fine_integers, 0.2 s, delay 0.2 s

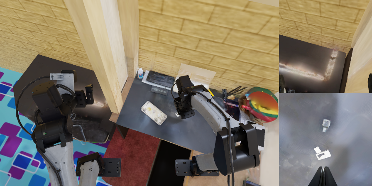R 258 -170 53, 4 0 -100, -95 -30 -4, 3. L 274 271 299, 83 -1 -55, 0 -100 1, 98. Camera -12 33 868, 42 1 -91, 0 -100 -1
25833,-16969,5282,-25127,18511,-541,305,27410,27118,29941,27566,109,14795,9820

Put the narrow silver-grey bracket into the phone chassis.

27989,-10101,6264,-26388,16537,-570,0,27405,27116,29949,27559,102,14816,9820
